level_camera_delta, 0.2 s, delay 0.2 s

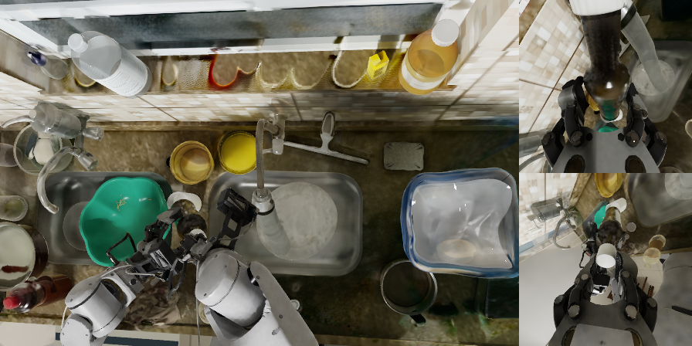R -271 914 -48, -49 83 25, 66 55 -52, 33. L -320 1020 -16, 65 38 65, 46 48 -75, 70. Camera 1290, -16 98 9, 99 16 0

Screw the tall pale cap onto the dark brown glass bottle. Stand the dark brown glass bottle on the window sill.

R502502500499501499526 L498500502500500500460
